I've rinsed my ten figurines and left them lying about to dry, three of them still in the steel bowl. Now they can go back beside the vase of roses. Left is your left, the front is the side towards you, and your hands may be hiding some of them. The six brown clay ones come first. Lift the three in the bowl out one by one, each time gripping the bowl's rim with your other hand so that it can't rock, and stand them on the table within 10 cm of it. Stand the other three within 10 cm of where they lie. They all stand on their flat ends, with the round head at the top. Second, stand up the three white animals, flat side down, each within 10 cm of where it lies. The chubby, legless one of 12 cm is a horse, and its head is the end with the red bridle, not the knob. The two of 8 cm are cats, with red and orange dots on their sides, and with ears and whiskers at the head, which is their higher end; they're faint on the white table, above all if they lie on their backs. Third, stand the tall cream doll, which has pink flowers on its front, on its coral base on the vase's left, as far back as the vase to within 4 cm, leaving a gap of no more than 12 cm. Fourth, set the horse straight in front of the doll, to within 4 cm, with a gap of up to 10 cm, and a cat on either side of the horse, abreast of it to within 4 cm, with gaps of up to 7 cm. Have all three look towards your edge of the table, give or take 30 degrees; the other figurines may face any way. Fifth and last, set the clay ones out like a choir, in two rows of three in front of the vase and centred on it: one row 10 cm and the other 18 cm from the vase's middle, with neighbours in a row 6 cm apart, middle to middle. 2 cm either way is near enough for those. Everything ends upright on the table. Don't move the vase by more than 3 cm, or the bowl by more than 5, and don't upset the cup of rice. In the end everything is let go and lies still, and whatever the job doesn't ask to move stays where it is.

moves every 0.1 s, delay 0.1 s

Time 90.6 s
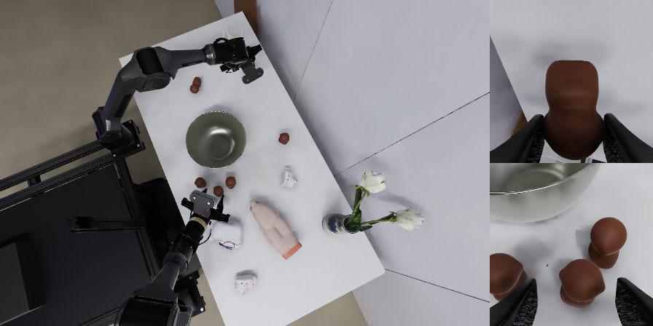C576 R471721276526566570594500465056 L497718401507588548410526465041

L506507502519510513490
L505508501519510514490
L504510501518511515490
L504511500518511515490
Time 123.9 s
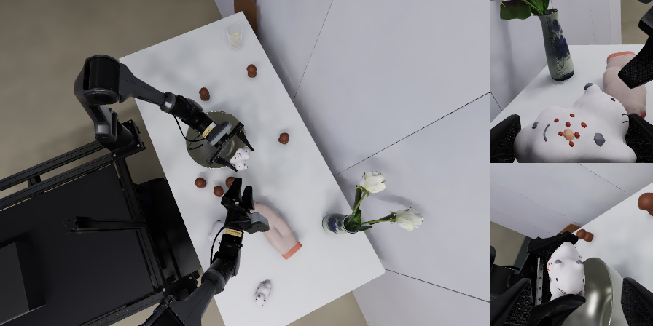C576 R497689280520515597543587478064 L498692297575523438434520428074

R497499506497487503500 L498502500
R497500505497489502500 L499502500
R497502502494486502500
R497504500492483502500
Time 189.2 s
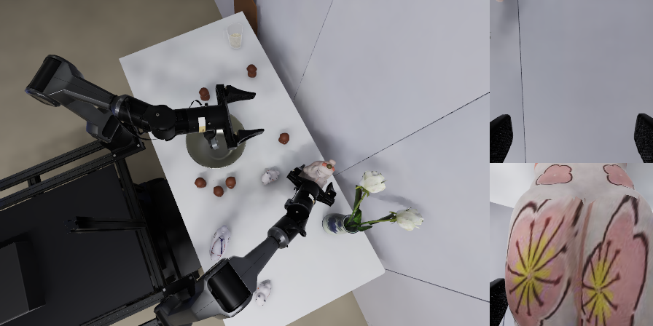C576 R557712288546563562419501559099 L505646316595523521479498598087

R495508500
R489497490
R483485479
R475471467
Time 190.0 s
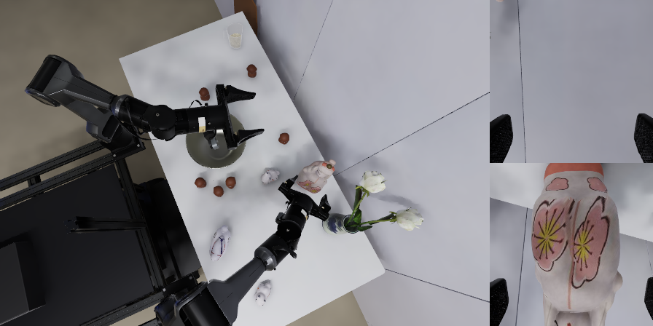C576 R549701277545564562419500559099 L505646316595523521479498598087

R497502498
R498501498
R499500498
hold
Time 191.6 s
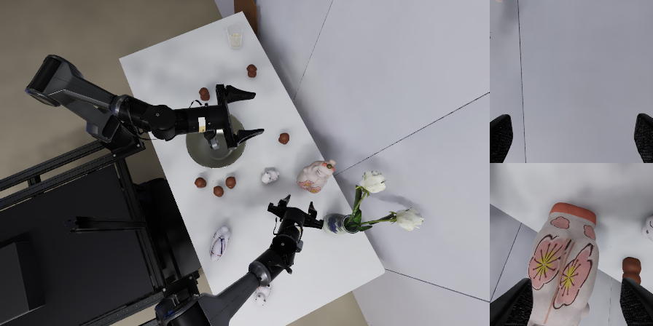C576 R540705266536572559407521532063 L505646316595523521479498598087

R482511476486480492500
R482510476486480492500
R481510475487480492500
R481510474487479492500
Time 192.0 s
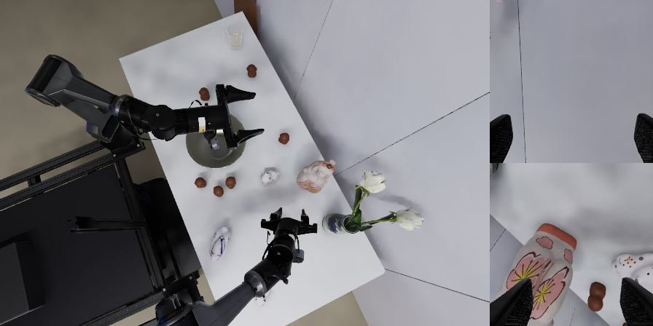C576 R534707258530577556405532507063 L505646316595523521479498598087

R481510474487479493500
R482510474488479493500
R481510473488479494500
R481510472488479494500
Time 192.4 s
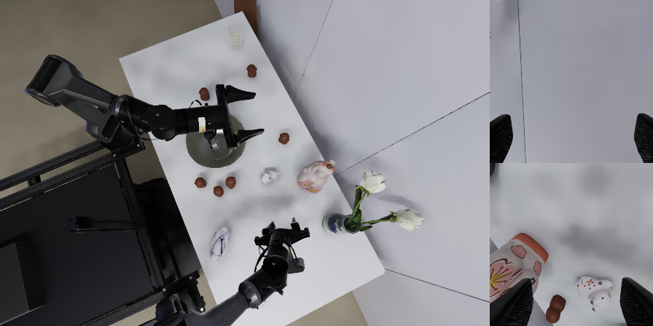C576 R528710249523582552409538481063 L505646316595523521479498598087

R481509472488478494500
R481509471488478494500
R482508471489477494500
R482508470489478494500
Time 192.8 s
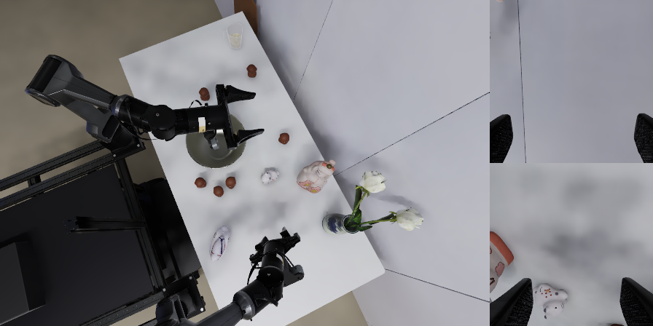C576 R522712240517587546420539455063 L505646316595523521479498598087

R483507470489477494500
R484507469489477495500
R485506468489477495500
R486505467489478495500
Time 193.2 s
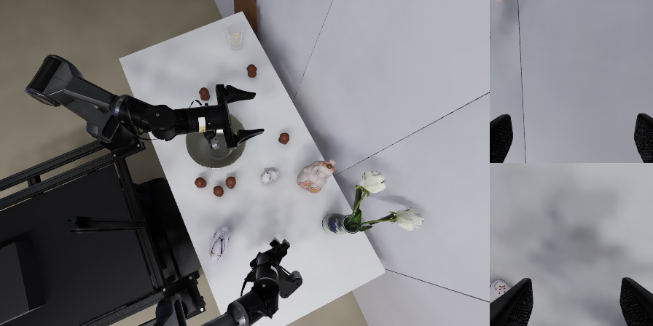C576 R516714230512591540436537433063 L505646316595523521479498598087

R489504466489478494500
R491502465489478494500
R494502466489477494500
R495501467490477494500
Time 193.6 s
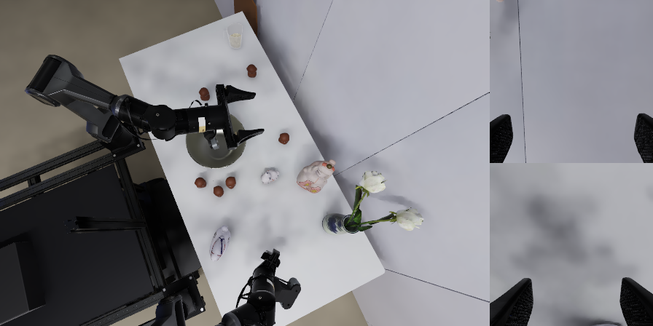C576 R513714219509594532457532416063 L505646316595523521479498598087

R496501469490477495500
R496502472490477495500
R496502475491477496500
R497502476491476496500
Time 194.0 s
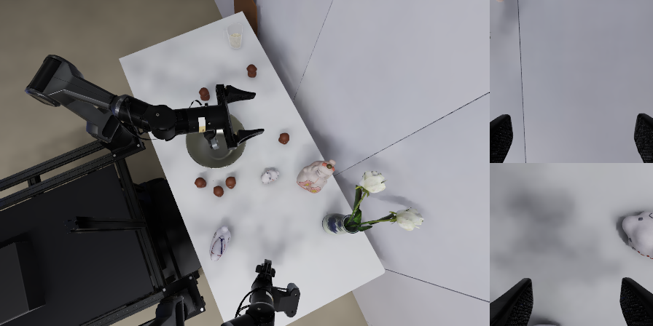C576 R511714210507597524481525405063 L505646316595523521479498598087

R497502478491476497500
R497502479492476498500
R497503481492476498500
R498502482493476498500
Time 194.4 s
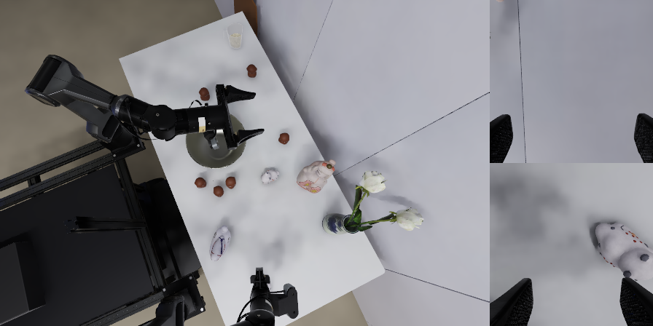C576 R510714203505598518508517402063 L505646316595523521479498598087

R499502483493476499500
R499502484493475499500
R500502485493475500500
R502503486493475500500
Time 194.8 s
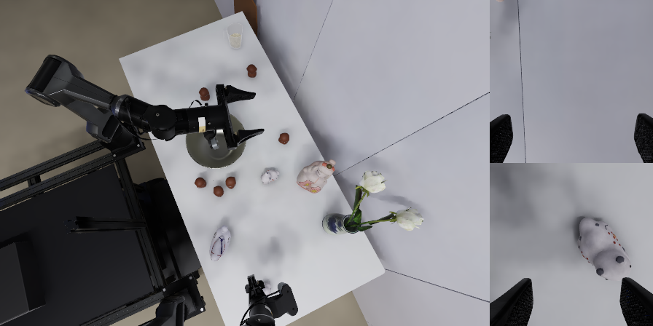C576 R508715198502599512534511407063 L505646316595523521479498598087

R503503486494476500500
R503504487494477501500
R503504491496484501500
R503503492496484501500
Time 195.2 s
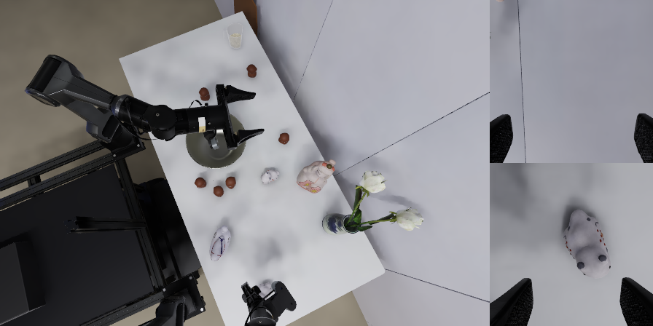C576 R508715194500600506557505418063 L505646316595523521479498598087

R503503492496483502500
R503504492497485502500
R503504492497484502500
R503504491496482502500
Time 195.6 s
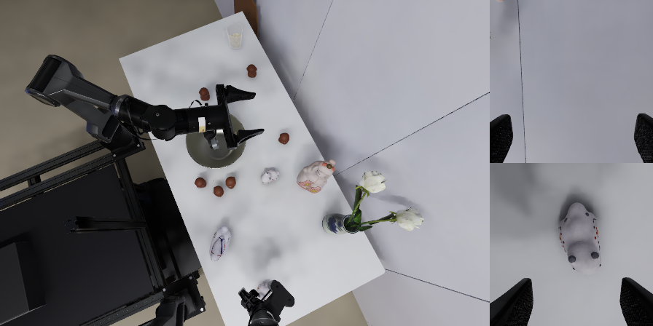C576 R508715192499600503570503429063 L505646316595523521479498598087

R503504493497484502500
R502504495498490502500
R502503498499496501500
R502503499
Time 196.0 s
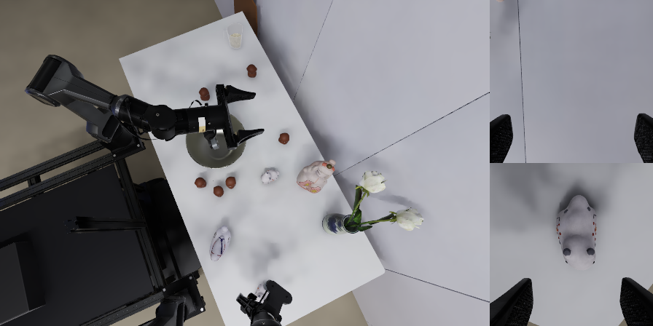C576 R508716190497600500580502440063 L505646316595523521479498598087

R503503499
R503503499
R503502500
R502501500
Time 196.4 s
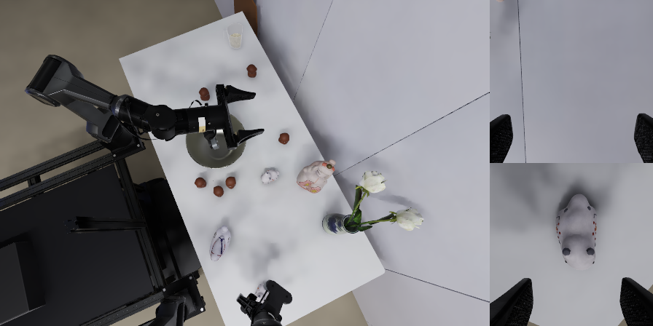C576 R508716190497600500580503441063 L505646316595523521479498598087

hold
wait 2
R503512501
R505524503500501499500
R504531503
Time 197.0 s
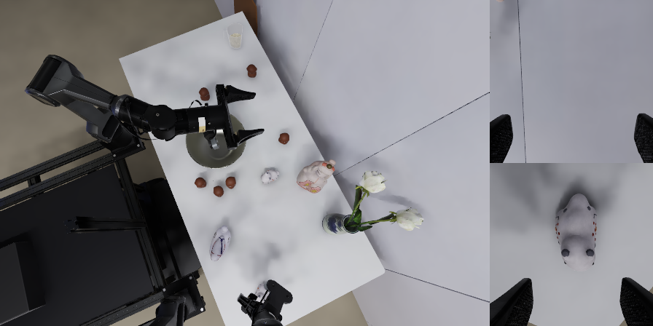C576 R508717189496600500580503441063 L505646316595523521479498598087

R502532502
R500527502
R499523502
R499517502
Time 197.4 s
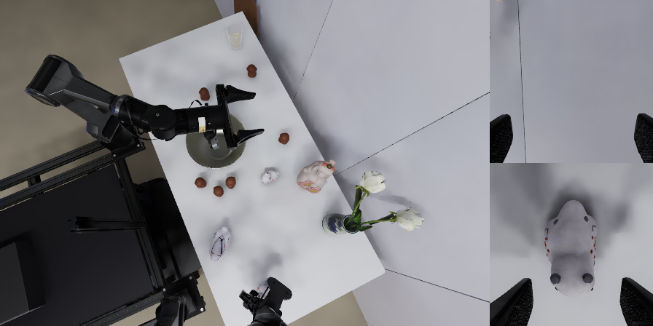C576 R510728189496600500580503440063 L505646316595523521479498598087

R498512502
R498507502500501500488
R497504502500501500488
R497503502500501500493
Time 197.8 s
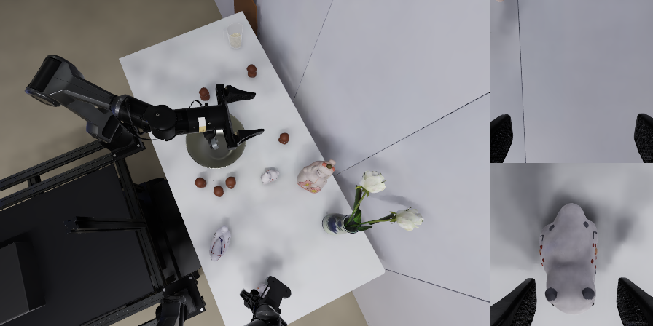C576 R510731189497600500580502440055 L505646316595523521479498598087

R497502502
R497502502
R497502502
R498502502500500500460
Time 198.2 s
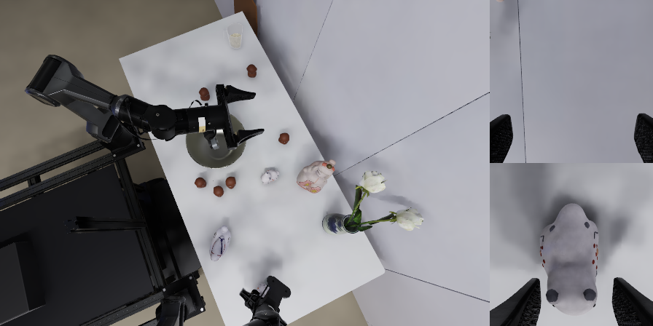C576 R510731189497600500580502440051 L505646316595523521479498598087

R499501501500500500460
R500500501500500500463
R500500500500500500465
R500500500500500500465
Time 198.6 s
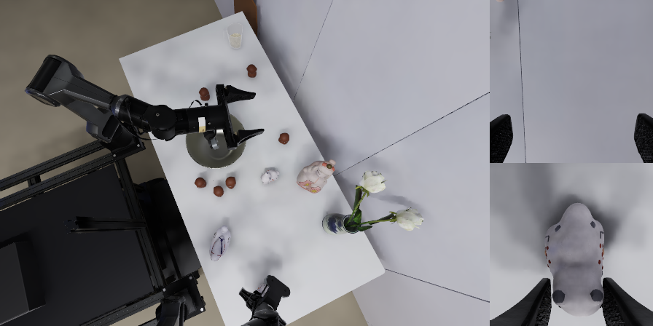C576 R509731190497600500580502440036 L505646316595523521479498598087

R500500500500500500465
R499485500
R499470500
R500472500
R501480500
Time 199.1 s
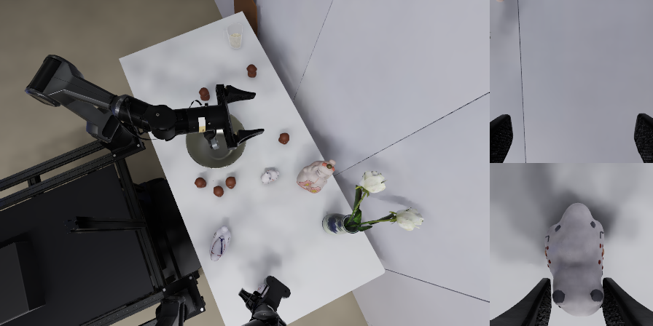C576 R509728190497600500580502440036 L505646316595523521479498598087

R501490500
R501493500
R502493500
R502493500
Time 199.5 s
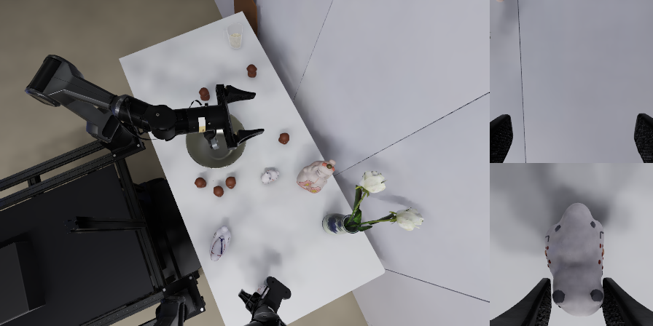C576 R509726190496600500580503440036 L505646316595523521479498598087

R502495500
R501497500
hold
hold
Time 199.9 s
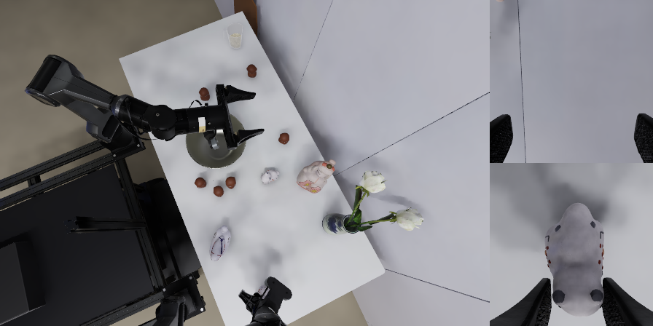C576 R509724190497600500580502440036 L505646316595523521479498598087

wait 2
R504497513500505504490
R508494526499510508490
R509493537498513510490
R506496540497514511490
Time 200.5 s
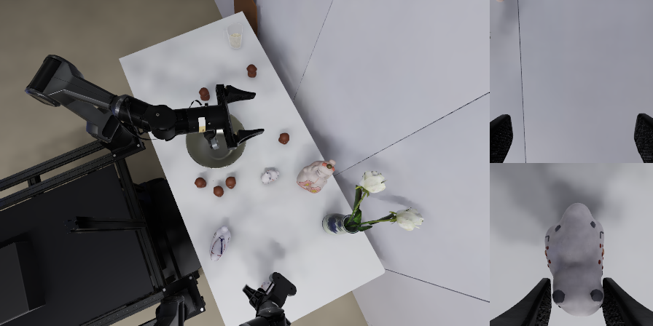C576 R512722195494600499576504435036 L505646316595523521479498598087

R503497540496512510490
R502498540496511508490
R501499540496509505490
R501500540496507503490
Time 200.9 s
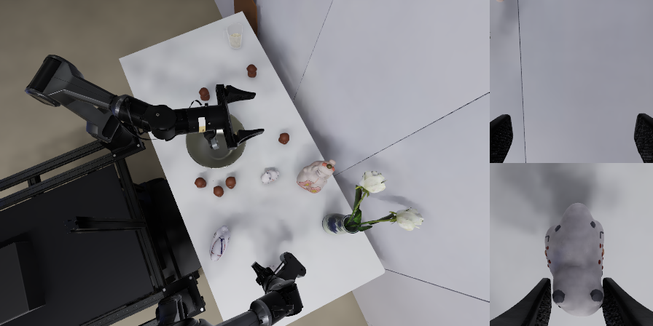C576 R515720209486599497567507426036 L505646316595523521479498598087

R501502540497507501490
R502503540497507500490
R503504541498508499490
R504506541499508498490
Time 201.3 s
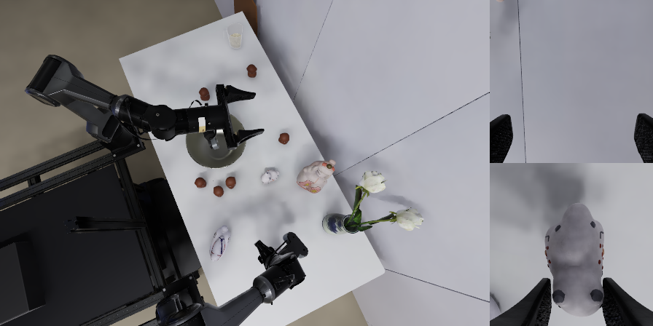C576 R517719223486599495562504421036 L505646316595523521479498598087

R504507541500509497490
R504509540500510497490
R504510541501510496490
R505511542502510495490
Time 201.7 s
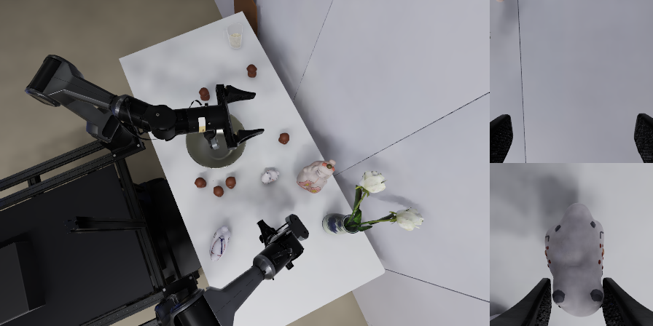C576 R518719235489599496555502417036 L505646316595523521479498598087

R504512543503510495490
R504513544504510495490
R503519537504509496490
R502526530503507496490
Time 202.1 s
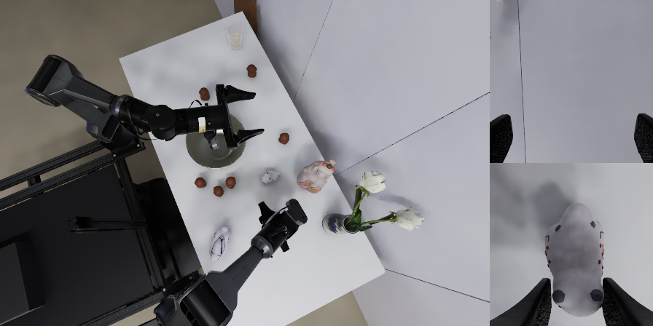C576 R518722250494600498545501411036 L505646316595523521479498598087

R502527518502505498490
R503526510501502499490
R503518504501501499520
R502512502501500499520
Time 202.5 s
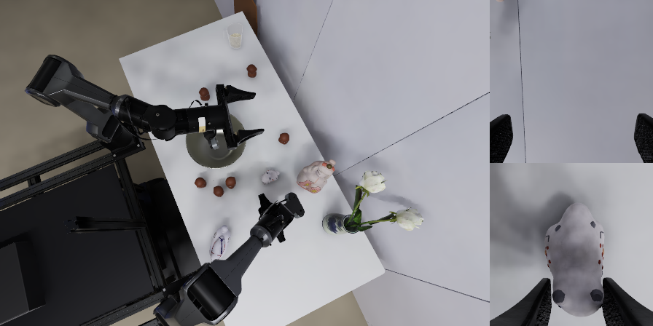C576 R519729255496600500540502409036 L505646316595523521479498598087

R501508501500500499517
R500508499
R499507499
R499507499
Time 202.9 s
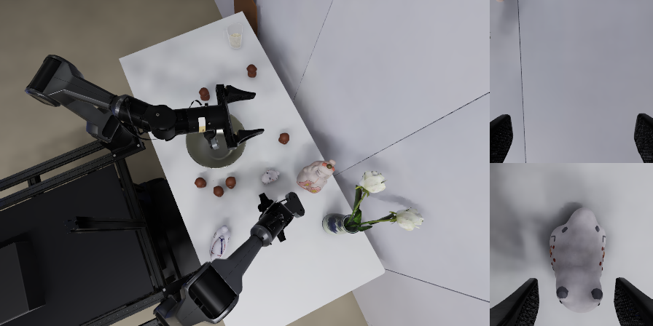C576 R519730256498600501540502408054 L505646316595523521479498598087

R499507499
R499496499
R500483500
R499468499
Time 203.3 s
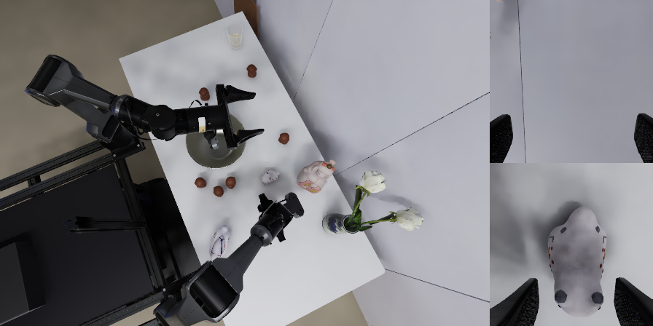C576 R519731256497600500540501409054 L505646316595523521479498598087

R500455499
R500463499
R500476500
R499488500
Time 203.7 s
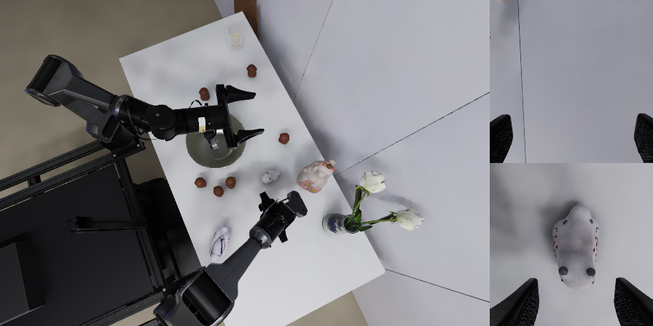C576 R520722256498600500540501408054 L505646316595523521479498598087

R499492500
R500492500
R500492500
R500493500
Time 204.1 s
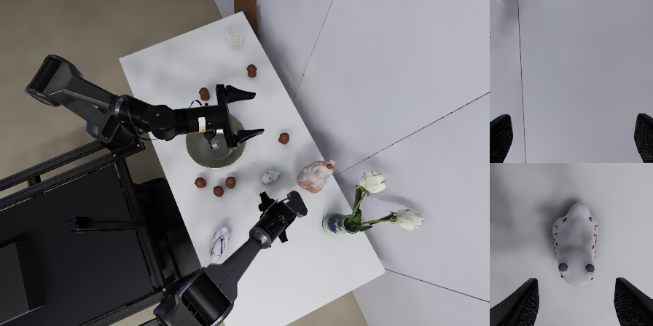C576 R519721256498600500540501408054 L505646316595523521479498598087

R500495500
R500498500
hold
hold
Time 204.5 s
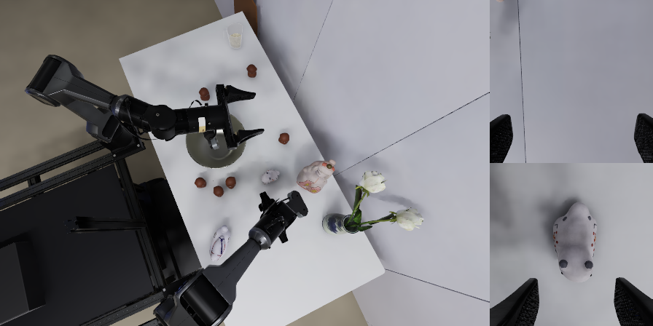C576 R519719256498600500540501408054 L505646316595523521479498598087

hold
R500497512503500499509
R499494524506499497509
R497493535508499496506
R495494540509499497500
R496497542509500497500
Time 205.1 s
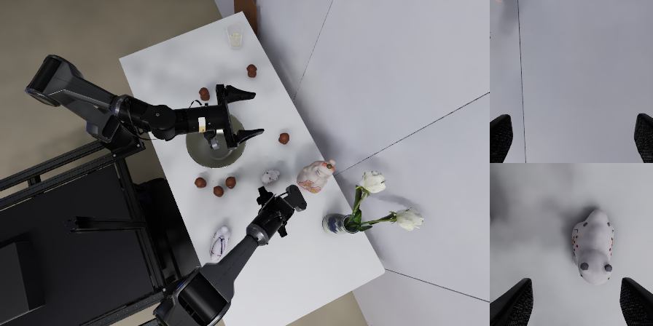C576 R519717260500600503542503409062 L505646316595523521479498598087

R496503542509501498500
R496507539509502499500
R497508535509502499500
R499507530508502499500
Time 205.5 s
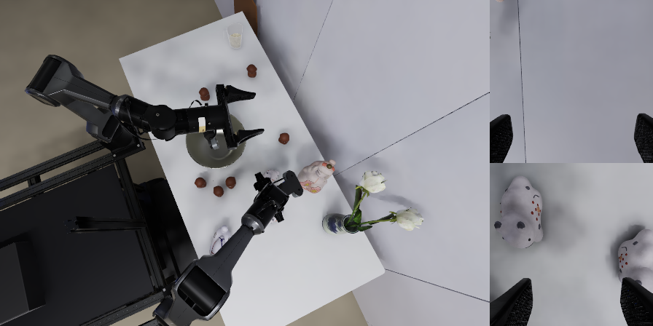C576 R517715273503599513543510410063 L505646316595523521479498598087

R500507520506502499500
R500507517505502500500
R501507516504501500500
R500507516504501500500
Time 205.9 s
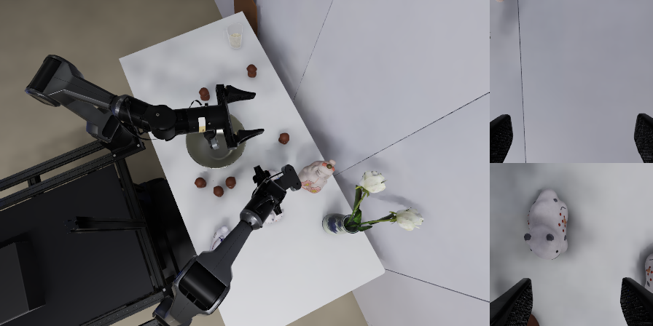C576 R517716280504598520542516411063 L505646316595523521479498598087

R500506515504501500500
R500506514504501499500
R501506514504501499500
R501506514504501500500
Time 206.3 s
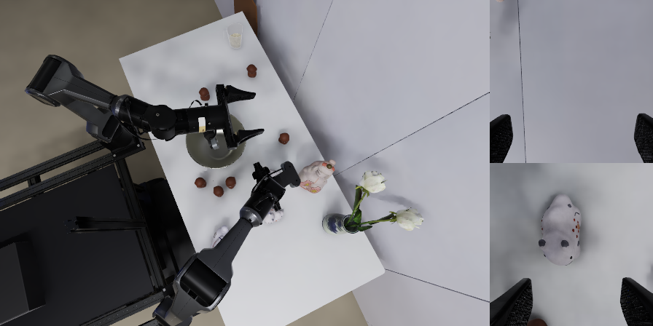C576 R516716284504597523542519411063 L505646316595523521479498598087

R501506512503501500500
R501506509
R501506506
R501506505
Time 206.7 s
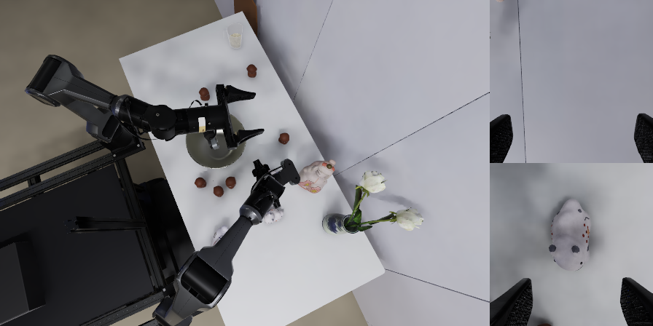C576 R516717286505597525542521412063 L505646316595523521479498598087

R501505504
R501506504
R501505504
R500503502
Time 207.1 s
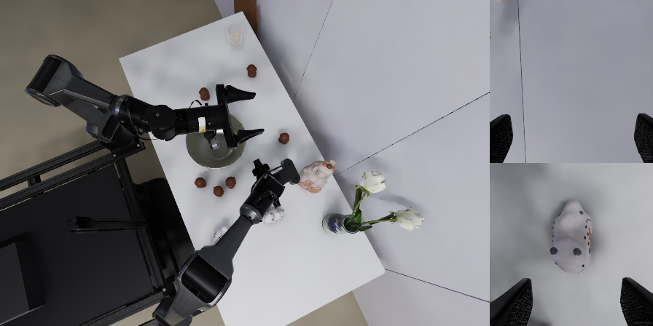C576 R517717286505597525542521412063 L505646316595523521479498598087

hold
hold
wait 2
R501510505499500500500
R503521511498500500500
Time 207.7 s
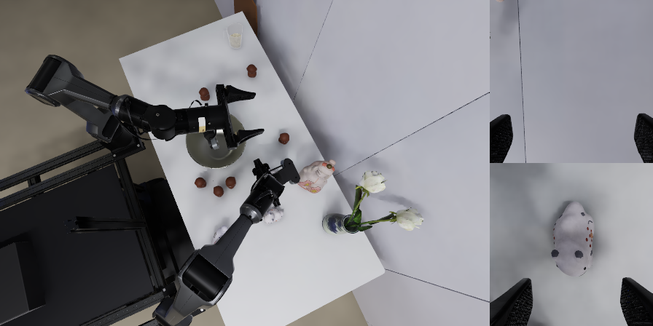C576 R517718287505596526541522412063 L505646316595523521479498598087

R503527512
R503529511
R504524507
R505519506
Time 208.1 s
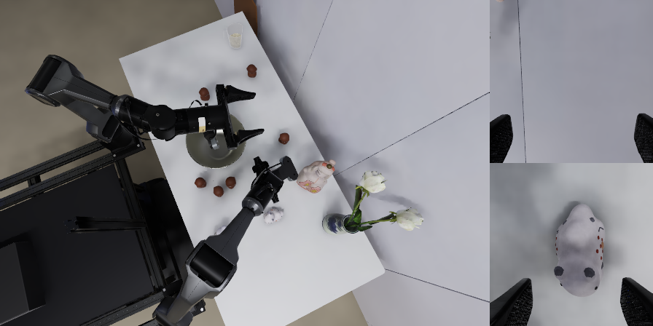C576 R517727291504597525541521411063 L505646316595523521479498598087

R504513504
R503509503
R502504501499499499489
R502502500499499499489
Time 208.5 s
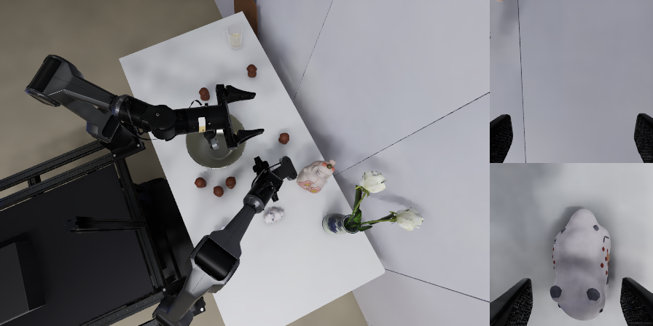C576 R517731292504597525540521411063 L505646316595523521479498598087

R502500499499499499494
R502500499
R502500499
R502501498
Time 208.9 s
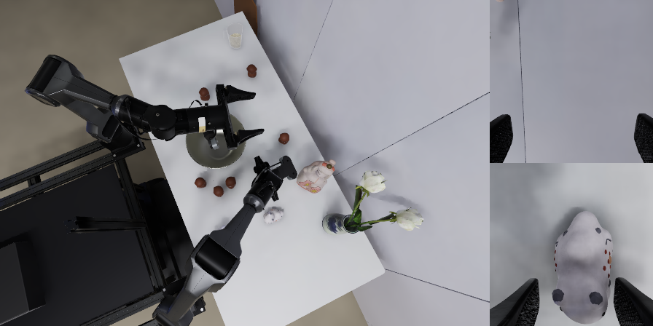C576 R517732293504597525541521411053 L505646316595523521479498598087

R501501498499500500460
R500501498499500500460
R500501498499500500461
R500501498499500500464
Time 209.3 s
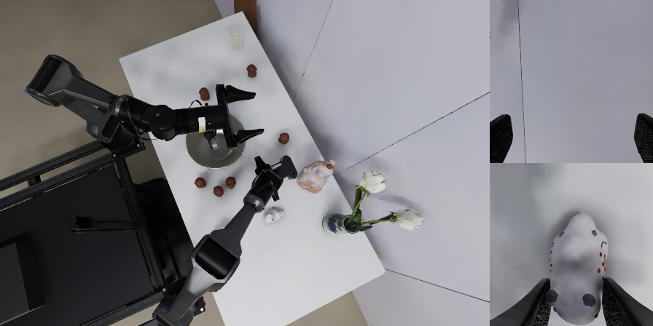C576 R518732293505597525541521411036 L505646316595523521479498598087

R499501499500500500464
R499500499500500500464
R499486499
R499471498
R499472499
R500476501
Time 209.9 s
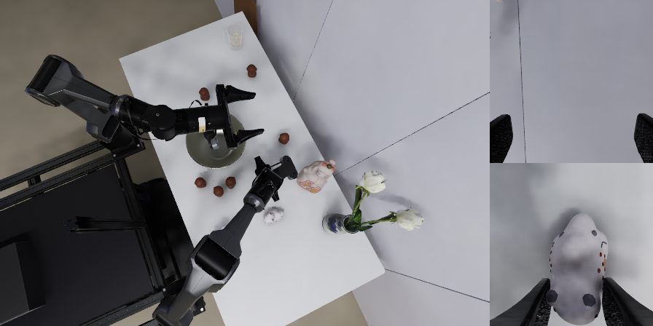C576 R518731292504597523541520411036 L505646316595523521479498598087

R501484503
R501490503
R501491503
R501491503
R501492503
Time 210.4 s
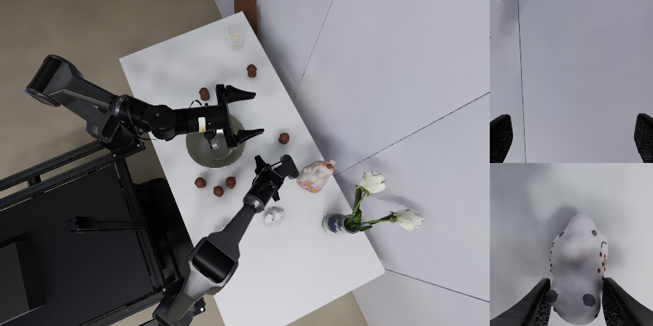C576 R517727292504597523541519411036 L505646316595523521479498598087

R501494502
R501496501
hold
hold
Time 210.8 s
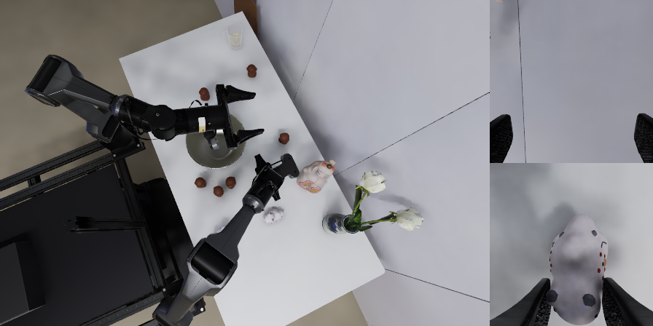C576 R518725292505597524541520411036 L505646316595523521479498598087

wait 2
R488501500
R476501499500499500490
R466502499501498500490
R463503499501497499490
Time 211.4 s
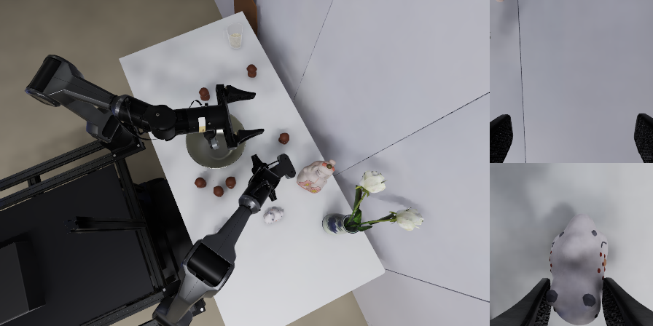C576 R513724292504597524542520411036 L505646316595523521479498598087

R474513500
R486523501
R496524501
R500523500
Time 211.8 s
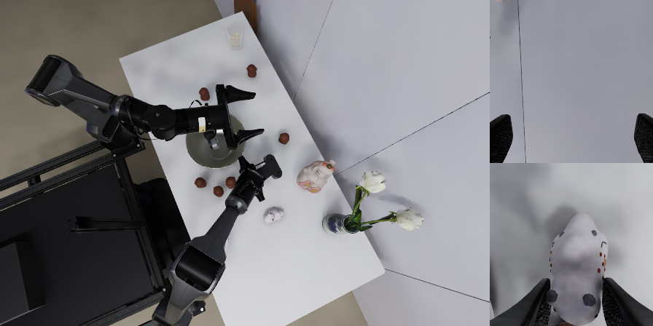C576 R505726292504597525544520412036 L505646316595523521479498598087

R500519499500500500520
R500515499500500500520
R500511499500500500517
R499510498
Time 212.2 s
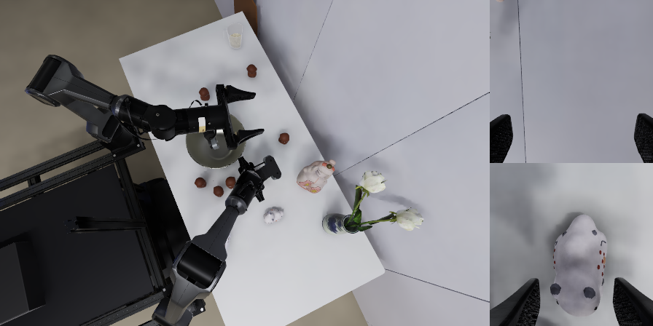C576 R505729292505597526544521413052 L505646316595523521479498598087

R499511498
R499510498
R499508498
R501497497
